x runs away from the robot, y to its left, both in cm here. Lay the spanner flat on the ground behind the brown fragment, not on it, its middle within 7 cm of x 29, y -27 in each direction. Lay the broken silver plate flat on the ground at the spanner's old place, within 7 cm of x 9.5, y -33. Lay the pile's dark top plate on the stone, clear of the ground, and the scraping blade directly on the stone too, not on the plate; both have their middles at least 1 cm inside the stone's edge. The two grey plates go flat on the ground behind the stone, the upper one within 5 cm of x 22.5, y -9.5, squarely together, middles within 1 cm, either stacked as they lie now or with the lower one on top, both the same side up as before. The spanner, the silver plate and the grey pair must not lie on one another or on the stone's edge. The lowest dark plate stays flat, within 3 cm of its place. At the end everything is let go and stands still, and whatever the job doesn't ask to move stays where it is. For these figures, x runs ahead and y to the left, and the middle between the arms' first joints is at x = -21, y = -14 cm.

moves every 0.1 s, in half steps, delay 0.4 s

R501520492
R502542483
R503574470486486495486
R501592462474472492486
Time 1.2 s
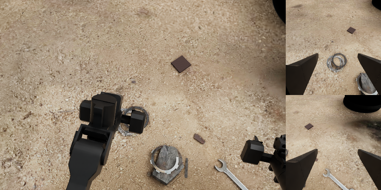C564 R595668293518563576597500477087 L483668323516565574597502477085

R500602457456456488486
R500602457446448486492
R501594459442444484484
R502592460443444485495
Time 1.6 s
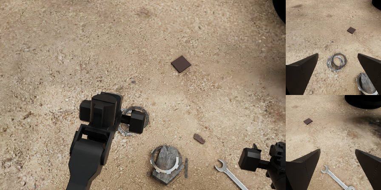C564 R595683286510572569599495490067 L483668323516565574597502477085

R502590460443444485484
R503594458442442484500
R504600459448448484489
R505604461452452486500
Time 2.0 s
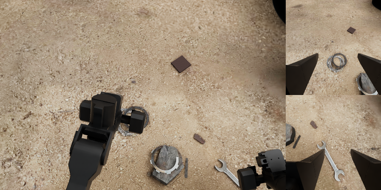C564 R595700279497591542596491527043 L483668323516565574597502477085

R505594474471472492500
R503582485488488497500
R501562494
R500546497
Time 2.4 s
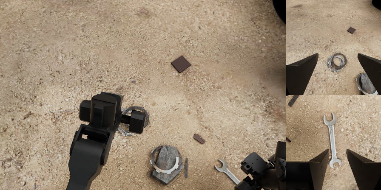C564 R595720270497600505578500562028 L483668323516565574597502477085

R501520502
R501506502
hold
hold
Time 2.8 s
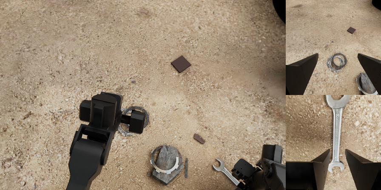C564 R596733268498600499574502567032 L483668323516565574597502477085

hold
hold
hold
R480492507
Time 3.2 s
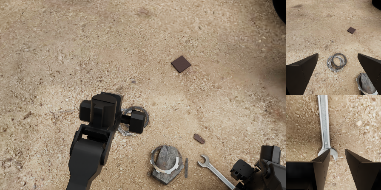C564 R596734268498600499574502567032 L483668323516565574597502477085

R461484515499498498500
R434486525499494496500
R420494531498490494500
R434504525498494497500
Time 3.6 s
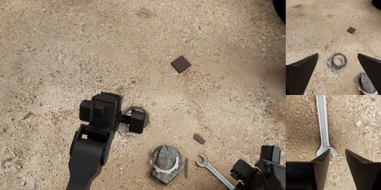C564 R595733268498600499574502567032 L483668323516565574597502477085

R456510518
R480508507
R494502505
hold
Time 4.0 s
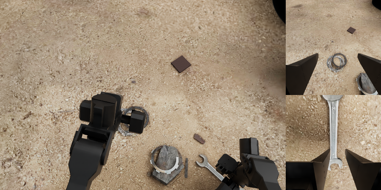C564 R581732274501600498571501570032 L483668323516565574597502477085

hold
hold
hold
R502510499
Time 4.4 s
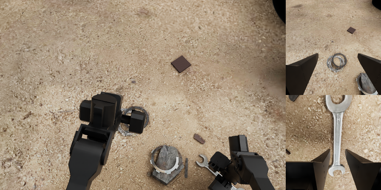C564 R579733275501600498571501570032 L483668323516565574597502477085

R502520499500498500500
R500528497
R500526500
R500520500
R502518499
R502514499499500498494
R500510500500498500494
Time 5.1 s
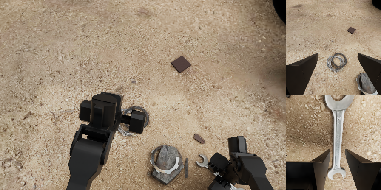C564 R579737274501600498571501570032 L483668323516565574597502477085

R500506500500500500472
R500502500500500500478
R500502500500500500485
R500502500500500500485
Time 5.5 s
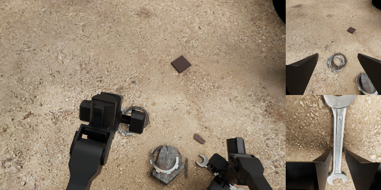C564 R579740274501600497571501571020 L483668323516565574597502477085

R502502499500500500485
R502502499
R502486499
R501468502
R501458502
R500460500
R502478499
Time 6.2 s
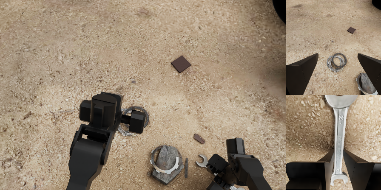C564 R579738274501600498570501571016 L483668323516565574597502477085

R500490503
R500500500
R500500500
R500488520
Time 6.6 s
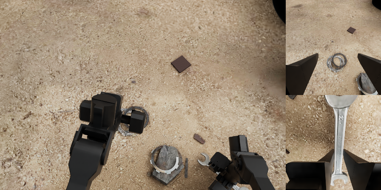C564 R579732274501600497571501571016 L483668323516565574597502477085

R503476540
R506480581
R508492610502500499490
R508498630504500499490
R508500632
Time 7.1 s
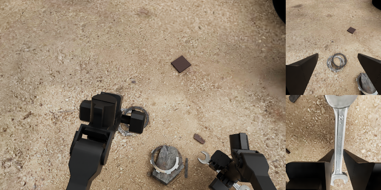C564 R579730278501600498570501571016 L483668323516565574597502477085

R508502632503502500490
R508502630503502500490
R508510610
R505520589
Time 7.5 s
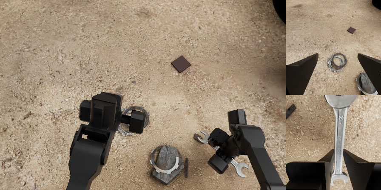C564 R581730303502600499570500571016 L483668323516565574597502477085

R502530552
R501536522
R501526504
R500516500
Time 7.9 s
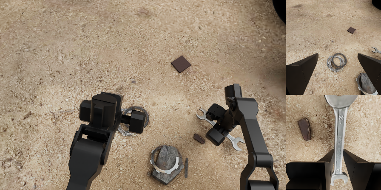C564 R582733325502600500571499571016 L483668323516565574597502477085

R499506498501500502514
R498502501503500500514
R498500501500500500513
hold
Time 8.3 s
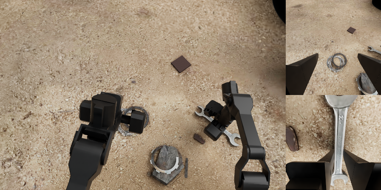C564 R582739327501600499571500571016 L483668323516565574597502477085

hold
hold
hold
hold
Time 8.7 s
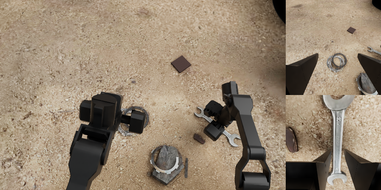C564 R582739328501600500571499571027 L483668323516565574597502477085

hold
R500474500503500500500 L501526504500500500495
R499450498504500499500 L504552509500500500495
R473432478502524499500 L505588514479476496483
R449426456496550498500 L505606516460452490488
R432454441496576498500 L504610515446436486480
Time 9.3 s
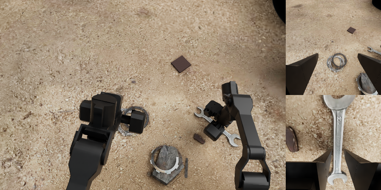C564 R582738328501600500571499571027 L483670323516565574597502477083

R429480436498586497500 L503602513443434485490
R431498439498590497500 L504596512441432485481
R434500443498588497500 L504594512441430485493
R436500446499588496500 L506600511443432485483
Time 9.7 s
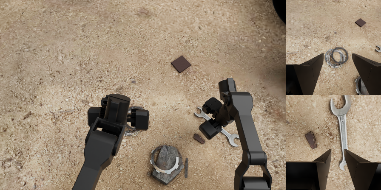C564 R573724320504600498588498547027 L484689326500580560600496505058

R438500445499590496500 L507608510443434485493
R432498444499590496500 L506604511460454490494
R429498441498590497500 L503596508478474494500
R421500432499586498500 L502574503490490497500
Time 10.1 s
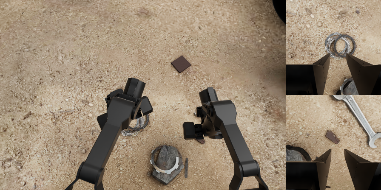C564 R560724309507600494599492486027 L485709328489597520585499553032

R415502424499582498500 L503554500
R419502431499552498500 L500526500
R427502440500522500500 L498506501
R450510458
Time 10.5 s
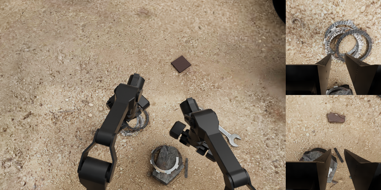C564 R543723295507599488567487427027 L486729328491600497571508570027

R468516471
R487512487
R496504498
hold
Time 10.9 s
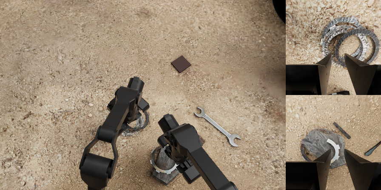C564 R531724285507599488554486417027 L486732328491600497570508571027

hold
hold
hold
R499510498 L501512502
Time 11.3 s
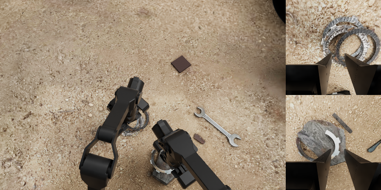C564 R530725283506599488553486416027 L486731328491600497570508571027

R499522496 L501522502
R499526496 L500528500499502498500
R499526496 L499526498
R500520497 L499520498
R500518497 L499518498
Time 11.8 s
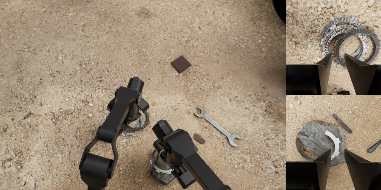C564 R530727283506599488553486417027 L486733329492600498570508571027

R502514499502500499490 L499514498500500500490
R502510499502500499490 L499512498500500500490
R502504499500500500480 L499508498500500500482
R502502499498500501487 L500504500500500500484
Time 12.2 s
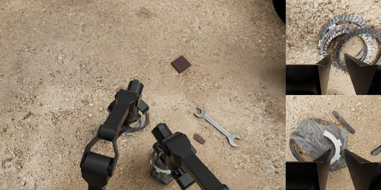C564 R530732282506599488553486417024 L486737328492600498571507570022

R500502500500500500492 L500502500500500500491
R499502498500500500493 L500502500500500500491
R500502497500500500493 L499502498497500500491
R500484497 L500486497
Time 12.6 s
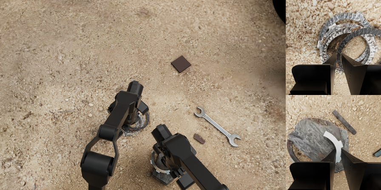C564 R530733282506599489553487416008 L485738328492600498571507570008

R500468500 L499468498
R500458503 L501460502
R500458503 L501460502
R498474501 L500476503
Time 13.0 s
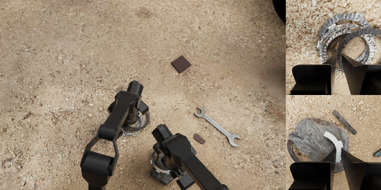C564 R530731282506599489553487416008 L485737328492600497571508570008

R500490500 L498490501
hold
hold
hold
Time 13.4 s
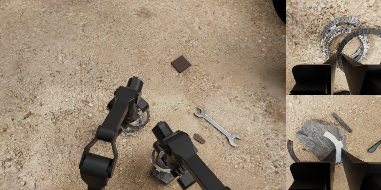C564 R530725282506599488553487416008 L485731329492600497571508570008

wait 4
R522496496 L511488484
R544494492 L521476469
R583500484 L542480433498514494491
R608504480504500502493 L556490405496524491491
R624508481507500502493 L568500388492538486492
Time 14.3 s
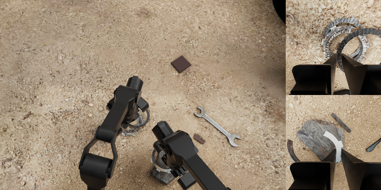C564 R532724282506599488553487416008 L486729327492600497571507570008

R627510479508498504493 L571500388489544483492
R629510477508500504493 L568502388489544483492
R629508477509500506493 L567502391491540484491
R623514477508500504493 L555512408496524491492
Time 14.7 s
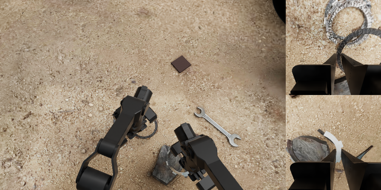C564 R554725278504600491553491416008 L498727308499600494583504555008

R621518478508500504493 L546520425498512494491
R591536484 L526530458
R564552489 L511534482
R528552497 L500526497
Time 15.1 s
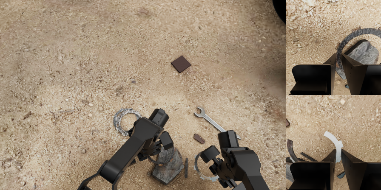C564 R579727273499600497553498415008 L510728288506599489594498534008

R510542497 L500516500
R500526500 L501506502501500502520
R499516498 L502504499500500503520
R500508500500500500521 L500502500498500501517
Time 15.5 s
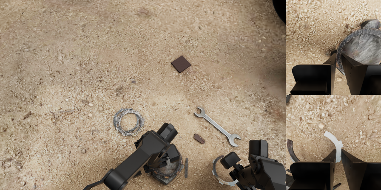C564 R590736271498600499554500416008 L512733284507599488594497534008

R500504500500500500521
R500502500500500500519
hold
hold
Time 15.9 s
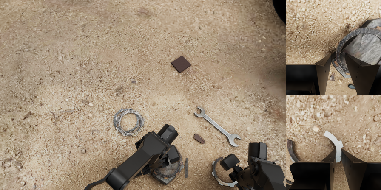C564 R590739271498600499554500416009 L512734284506599489594499534029

hold
hold
R500476500500490500500 L499480508
R500450500499480498500 L497460515
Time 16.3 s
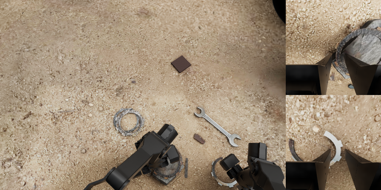C564 R590739271498600499554500416029 L512734284506599488594499534027

R499436498499448498500 L486460558505512504500
R499436496499422498500 L479474594509522508500
R497440492499408498500 L471488620513532510500
R496442488499410498500 L469498621514538515500
R493452485499430498500 L469500621514538515500
R494460482500448500500 L471500620513534513500
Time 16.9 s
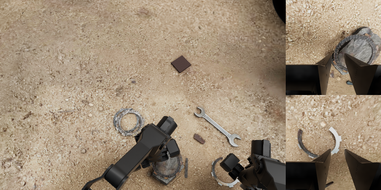C564 R590727270498600498583500444029 L509727298502600491597500524027

R496478488500474500500 L475506605509522508500
R498492497500492500500 L480512589505512504500
L487522553
L493530528
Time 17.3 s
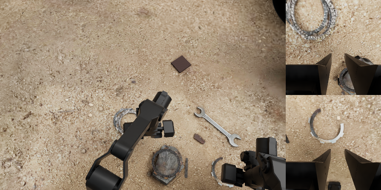C564 R589718268499600497599501485029 L504728322493600500600507500027

L499522508
L498508504
hold
hold
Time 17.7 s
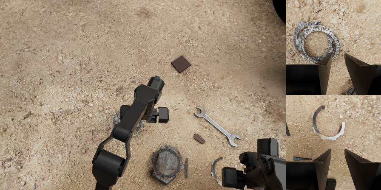C564 R588717267499600497599501487029 L502733332492600501600508497027

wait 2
L500510500
L500520500
L497526500
L497528500
L498522501
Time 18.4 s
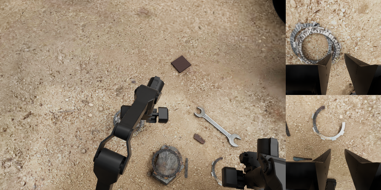C564 R588717268499600497599501487029 L501734332492600501600508497027

L499518498
L500514500
L500512500
L499506498498500501473
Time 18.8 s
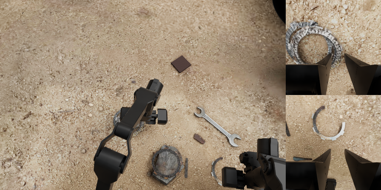C564 R588717268499600497599501487029 L501739332492600501600508498027

L499502498500500503473
L500500500500500500487
L500502500500500500491
L502502499500500500491
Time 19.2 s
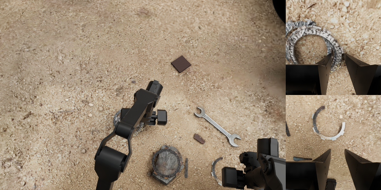C564 R588717268499600497599501487029 L501740332492600501600508497011

L500500500500500500491
L500484500
L500468500
L501458502
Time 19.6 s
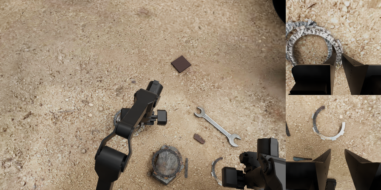C564 R588717268499600497599501487029 L501740332491600501600509497009

L500458500
L500476500
L501490502
hold
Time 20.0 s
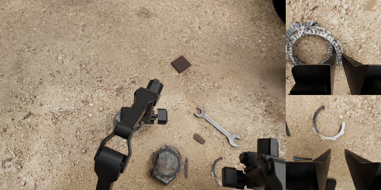C564 R588717268499600497599501487029 L501736332491600501600509497009

hold
hold
hold
L521496494
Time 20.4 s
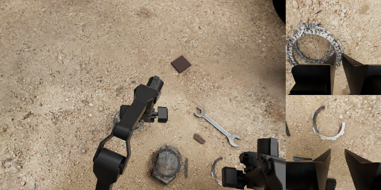C564 R588717268499600497599501487029 L501733332492600501600508497009

L541490491
L576492485500514500491
L597498479499526498491
L613500477499540496491
L616500474498546494491
